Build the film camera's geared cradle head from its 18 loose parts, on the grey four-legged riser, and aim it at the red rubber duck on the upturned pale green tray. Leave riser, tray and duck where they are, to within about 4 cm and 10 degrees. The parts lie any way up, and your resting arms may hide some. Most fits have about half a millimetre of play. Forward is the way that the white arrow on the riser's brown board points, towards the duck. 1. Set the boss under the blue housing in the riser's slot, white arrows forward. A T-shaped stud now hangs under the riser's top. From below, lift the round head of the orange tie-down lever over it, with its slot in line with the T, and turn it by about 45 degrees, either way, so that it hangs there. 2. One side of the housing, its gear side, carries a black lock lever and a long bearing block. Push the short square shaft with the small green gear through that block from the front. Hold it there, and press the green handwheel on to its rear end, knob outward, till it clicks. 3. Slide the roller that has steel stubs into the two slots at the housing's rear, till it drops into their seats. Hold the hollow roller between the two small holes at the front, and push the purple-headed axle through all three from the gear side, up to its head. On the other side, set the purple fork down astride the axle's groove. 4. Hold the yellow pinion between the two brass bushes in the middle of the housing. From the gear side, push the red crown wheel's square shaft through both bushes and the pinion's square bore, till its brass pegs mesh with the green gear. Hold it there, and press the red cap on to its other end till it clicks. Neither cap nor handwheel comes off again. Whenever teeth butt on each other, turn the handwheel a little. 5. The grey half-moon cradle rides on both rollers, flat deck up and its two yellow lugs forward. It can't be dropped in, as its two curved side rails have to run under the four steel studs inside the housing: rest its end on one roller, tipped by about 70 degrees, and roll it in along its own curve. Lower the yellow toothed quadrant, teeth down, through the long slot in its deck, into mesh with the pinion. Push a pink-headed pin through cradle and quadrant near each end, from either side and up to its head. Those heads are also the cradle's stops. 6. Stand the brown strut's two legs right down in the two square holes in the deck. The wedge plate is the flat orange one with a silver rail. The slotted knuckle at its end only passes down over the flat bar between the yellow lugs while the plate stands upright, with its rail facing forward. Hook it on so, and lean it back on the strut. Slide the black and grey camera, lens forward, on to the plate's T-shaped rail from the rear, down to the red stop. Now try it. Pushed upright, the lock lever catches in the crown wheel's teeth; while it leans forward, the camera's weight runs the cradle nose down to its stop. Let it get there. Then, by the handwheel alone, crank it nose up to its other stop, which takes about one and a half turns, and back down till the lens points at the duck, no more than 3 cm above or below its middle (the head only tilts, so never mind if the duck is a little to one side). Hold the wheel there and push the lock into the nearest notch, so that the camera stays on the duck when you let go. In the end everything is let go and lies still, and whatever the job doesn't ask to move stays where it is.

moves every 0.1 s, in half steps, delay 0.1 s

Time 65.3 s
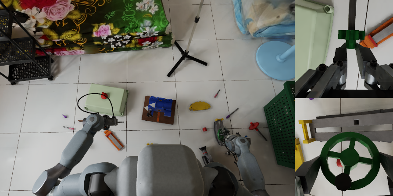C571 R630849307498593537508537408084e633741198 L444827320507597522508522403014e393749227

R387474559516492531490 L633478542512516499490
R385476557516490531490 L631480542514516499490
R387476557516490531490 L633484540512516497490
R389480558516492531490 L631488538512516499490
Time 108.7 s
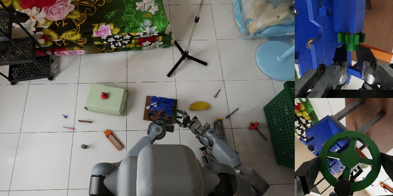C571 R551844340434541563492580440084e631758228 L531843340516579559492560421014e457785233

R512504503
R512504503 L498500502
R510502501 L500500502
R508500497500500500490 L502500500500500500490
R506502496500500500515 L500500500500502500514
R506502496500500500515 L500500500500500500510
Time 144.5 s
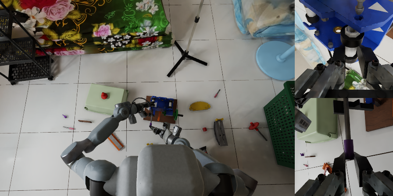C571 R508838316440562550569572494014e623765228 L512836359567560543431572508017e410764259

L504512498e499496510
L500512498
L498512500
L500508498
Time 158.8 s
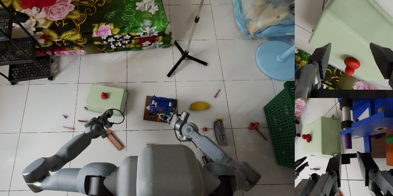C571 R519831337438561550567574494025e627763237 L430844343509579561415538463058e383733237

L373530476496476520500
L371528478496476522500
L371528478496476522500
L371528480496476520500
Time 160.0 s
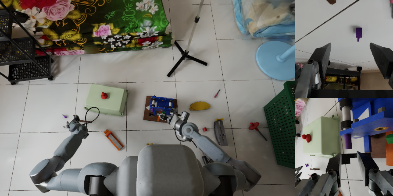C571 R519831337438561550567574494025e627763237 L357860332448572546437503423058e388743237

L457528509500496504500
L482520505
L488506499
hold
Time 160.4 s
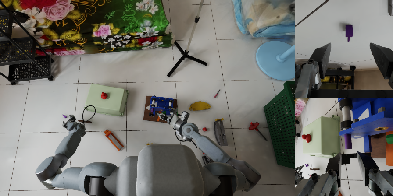C571 R519831337438561550567574494025e627763237 L349864333444570544439502420058e391747239

hold
hold
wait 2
L491520507500500500474
L485534513500498500474
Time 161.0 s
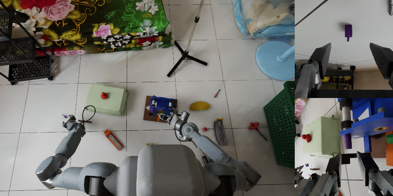C571 R519831337438561550567574494025e627763237 L349865334444570544439502421054e392748240

L481536509498498500482
L481522507498498502495
L482516505
L487516507
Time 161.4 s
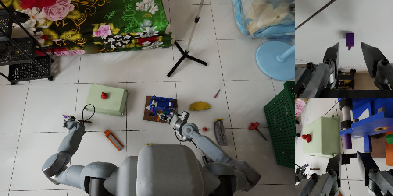C571 R519831337438561550567574494025e627763237 L346871336444571543440501420033e395753244

L485514507
L488508505
L490508503
L490510503
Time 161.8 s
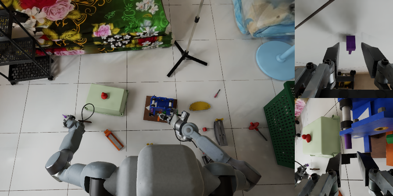C571 R519831337438561550567574494025e627763237 L344874338444571543440501420033e398755246

L490510503
L490506503
L494506504
L496504502500500500468
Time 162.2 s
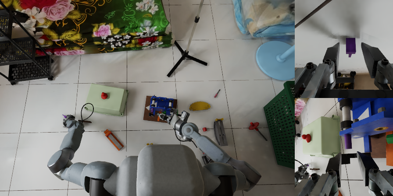C571 R519831337438561550567574494025e627763237 L343876338444571543440501420033e399757248

L498502500500500500468
L498500498500500500480
L500500500500500500488
L500500500500500500488
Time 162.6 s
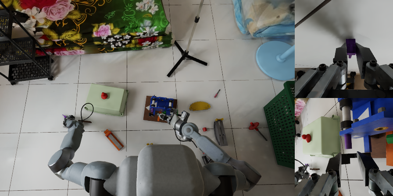C571 R519831337438561550567574494025e627763237 L343876339444571543440501420013e399757249

L500500500500500500488
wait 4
R512486479502500498540 L500482500
R523472460504500496540 L500464500
R557480440511500483540 L510426503500500496490
R586492432518502471532 L526400506498498494490
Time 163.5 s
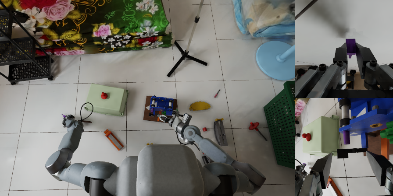C571 R524828333441561553570571495060e631758233 L343871338444571542440500420013e396753247

R601518436519502465520 L563394519497498486490
R607534446519502461510 L598408526494498477490
R616548457517504459500 L614422531492498475490
R615554461515506461500e517462467 L616430533492496473490
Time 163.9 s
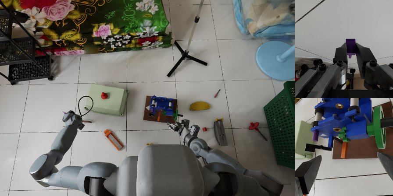C571 R546831323460565564587550503086e641745225 L355852340451579536444503417013e387741242

R619558469513506461500e510474471 L620436535494496471490
R623558471511506461500 L615438537494494473490
R628552478509506461500 L618446535492494473490
R628552478505506462500 L623452538492494471490
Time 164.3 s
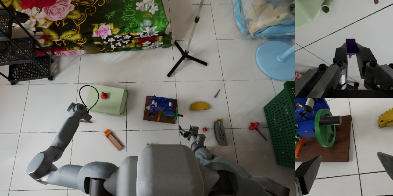C571 R571840319482566573597523503086e644739221 L379841344466590527449507414013e387739245

R630546482503506464500 L624456536490494471490
R630544484501506464500 L622458536490492471490
R631538486499506462500e501492492 L622460536492492469490
R633532488497506464500e501494492 L622464534492492469490
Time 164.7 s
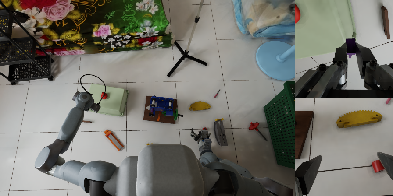C571 R597849316503566575600497499086e645736220 L404834350485597518456510411013e391745254

R635526490495506465500 L620468531490492471490e523508560
R639522493493504465500 L620470531490492471490e521500564
R639514495489502465500 L614472529488492473490
R639508499487500465500 L620478527488492471490
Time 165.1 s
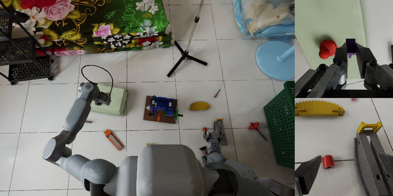C571 R624853313522567571596472497086e647733220 L430827355507599510464511407013e397748265

R638500505485500467500 L620480529488492471490e532502559
R638496505481500466500 L618480527488490471490e528492558
R638486509479496466500 L614482529490492473490
R636482509476494468500 L620486525488492471490
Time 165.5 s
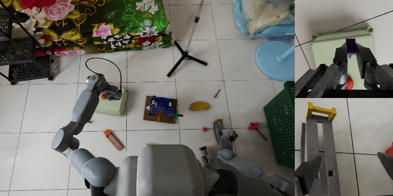C571 R652854313537568563586450503086e650727225 L456823361528596502472510405013e405750276

R636474511470490468500 L620488525486490471490
R634468510466488467500 L618488527488490471490e538494551
R618464509464484471500 L620490525488490471490e536488549
R600466504464482475500 L610496525486492475490
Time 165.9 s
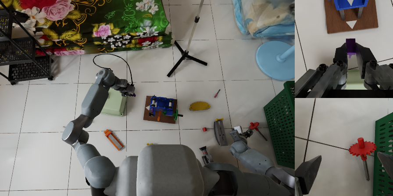C571 R681848314549573548570434528086e653719231 L485820367551586496481507402013e417753287

R562488507479490484500 L621500523486492471490
R531514510494498494500 L620502525488490469490
R506522502 L599516520490492475490e554504532
R506508498 L579530514491494481490e546498530
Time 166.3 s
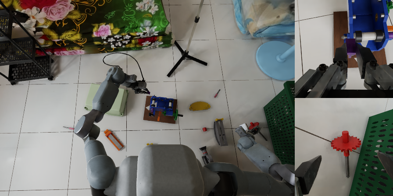C571 R689848315552573544564432537086e654717234 L507820371567574493486503401013e428755293

L536536503494496494490
L514530495
L500516496
L500508494
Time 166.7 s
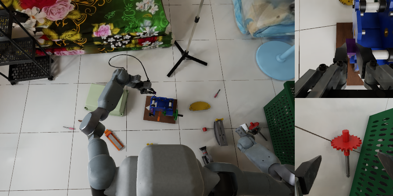C571 R690848315553573544564432537086e654718234 L515825372571570492489501401013e433755296

L500502496
hold
hold
hold
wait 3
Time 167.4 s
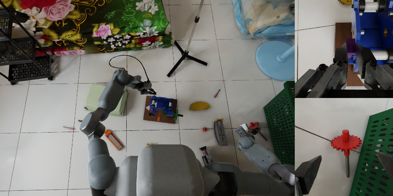C571 R690848315553573544564432537086e654718234 L515826371571570492489500401013e433756296

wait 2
L498508500
L498512500
L498516498
L502516498
L502514496
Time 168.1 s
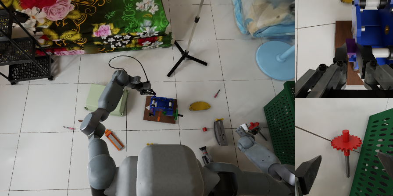C571 R690848315553573544564432537086e654718234 L515828372571570493489500401014e433756296

L502510494e490492503
L503506492e486490503
L494504494
L500500496
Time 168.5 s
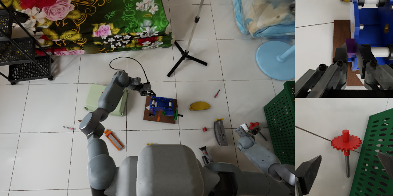C571 R690848315553573544564432537086e654718234 L515830370571570492489500401014e432755296

hold
L500504496
L500508498
L500510498
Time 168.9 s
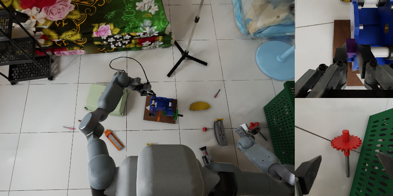C571 R690848315553573544564432537086e654718234 L515830370571570493489501401014e432755296

L500512498e496492506
L502512498e496492506
L496512498
L500510500
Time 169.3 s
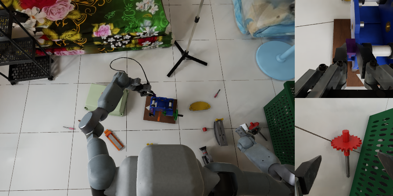C571 R690848315553573544564432537086e654718234 L515832370571570493489501401014e432754297

L500512500
L500508500
hold
hold
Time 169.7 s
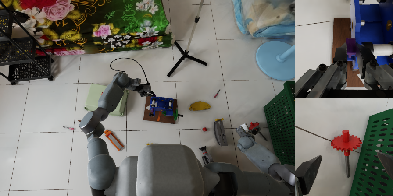C571 R690848315553573544564432537086e654718234 L515833370571570492489500401014e433754297

hold
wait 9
L498502500500500500514
L498502500500500500505
hold
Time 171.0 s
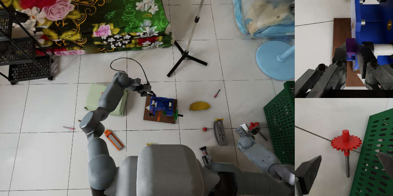C571 R690848315553573544564432537086e654718234 L515833370571570492489501401017e433754297

hold
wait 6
L498498500
L496494500
L488486501
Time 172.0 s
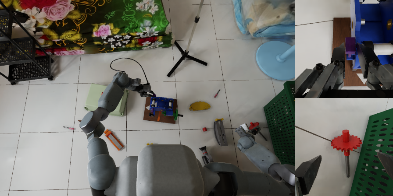C571 R690848315553573544564432537086e654718234 L515833370571570492489500401018e432754297

L482480505
L473468508
L467460509
L462444493504506502540
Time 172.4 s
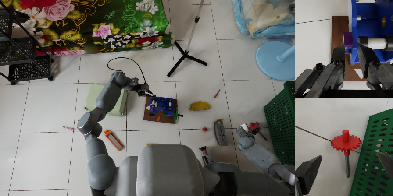C571 R690848315553573544564432537086e654718234 L510830370571570492489499401018e428753296

L464434475504512502540e439466489
L479446432508526507535e433466483
L486472393509538513516
L500488368509544511506
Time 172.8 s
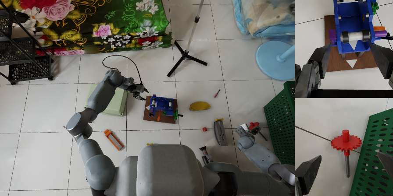C571 R690848315553573544564432537086e654718234 L502820361566573485477502403060e417748293

L500498368509542511500
L498508367509542513500e457474481
L500512368507542511500e463470487
L496522371507542513500
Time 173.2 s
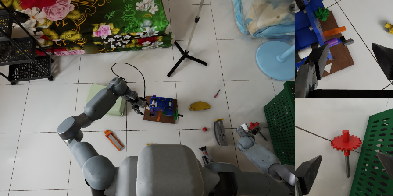C571 R690848315553573544564432537086e654718234 L501821334553580472449503414063e408745287

L496530375509542511500
L500544378507540509500
L499556382505536510500e496498498
L500572396503530508500e508504505
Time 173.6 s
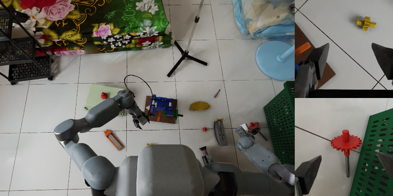C571 R690848315553573544564432537086e654718234 L500830310537586464427503432063e405744285

L499586410503528508500
L501592438502518504500
L505590458500510502500
L502570478
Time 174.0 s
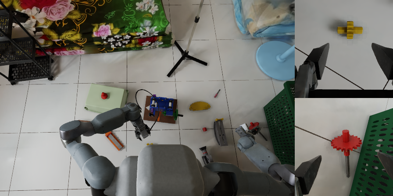C571 R690848315553573544564432537086e654718234 L500847295527588461417501445063e408747285

L510548481
L507524490
L502508496
hold
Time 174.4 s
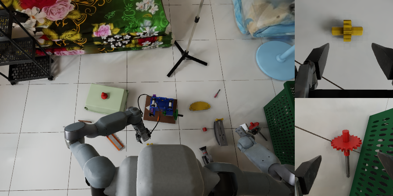C571 R690848315553573544564432537086e654718233 L500856292525588461416500445063e411751284

L504498502
L504498502
L504498502
L504498502
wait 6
R498500502510512505500
R496498504519524510500
R492498505531536516500
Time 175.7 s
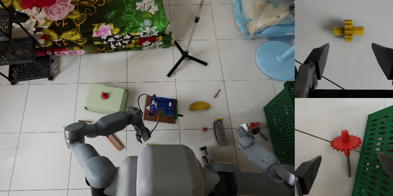C571 R690848315554572544567432529086e653719233 L501856292525589461416500445063e412751284

R489496507540546521500
R489496507544552524500
R489496507544552524500
R489496509544552524500
